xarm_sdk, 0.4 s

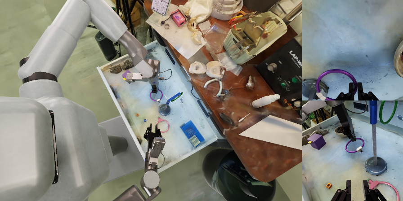R 279 5 112, 36 83 -42, 86 -47 -21, 21. L 375 207 55, 14 -7 -99, 47 88 0, 6. Camera 244 -56 924, 8 23 -97, 94 -34 0
right.set_servo_cartesian([278.9, 4.8, 111.9, -153.5, -62.1, 37.2])
right.set_gripper_position(253)
left.set_servo_cartesian([375.2, 207.0, 54.6, 179.8, 9.3, 151.7])
left.set_gripper_position(75)

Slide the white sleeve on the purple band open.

right.set_servo_cartesian([281.1, 43.6, 116.2, -124.3, -57.2, 6.5])
right.set_gripper_position(243)
left.set_servo_cartesian([360.4, 195.8, 77.2, 177.1, 23.2, 142.8])
left.set_gripper_position(0)
